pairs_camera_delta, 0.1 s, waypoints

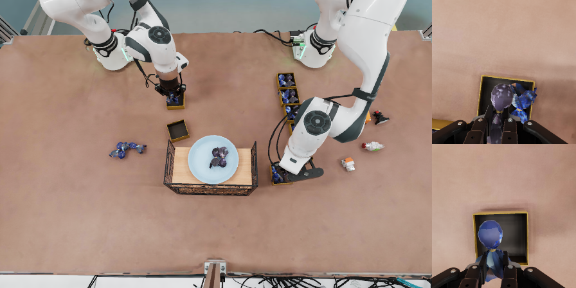R -202 -217 1008, -6 36 93, 100 1 6, 22. L 286 108 882, 4 48 88, -98 17 -5, 18. Camera 934, -2 -35 -94

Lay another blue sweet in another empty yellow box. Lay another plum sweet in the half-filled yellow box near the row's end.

R: position x=+2 y=+5 z=+0 rotation rx=-1.1 ry=-1.1 rz=-0.8 grip=-22 | L: position x=+0 y=-2 z=-1 rotation rx=+0.3 ry=-0.1 rz=+0.5 grip=-17
